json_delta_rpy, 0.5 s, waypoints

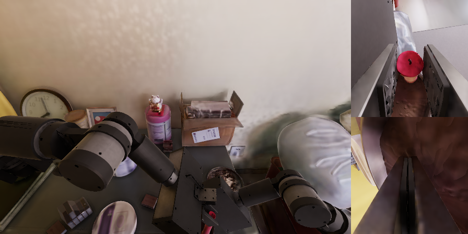R 368 -50 56, 2 76 -65, -28 -62 -73, 0. L 312 -85 186, -10 -59 -80, -99 17 0, 17. Base. Camera 145 0 583, 83 0 -56, 0 -100 0

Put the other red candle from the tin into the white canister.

{"right": {"position": {"x": -0.2, "y": -0.9, "z": -2.0}, "rotation": {"roll": -1.3, "pitch": 0.9, "yaw": -0.4}}, "left": {"position": {"x": 5.6, "y": 14.3, "z": 25.5}, "rotation": {"roll": 0.0, "pitch": 0.0, "yaw": 0.1}, "grip": 0.12}}
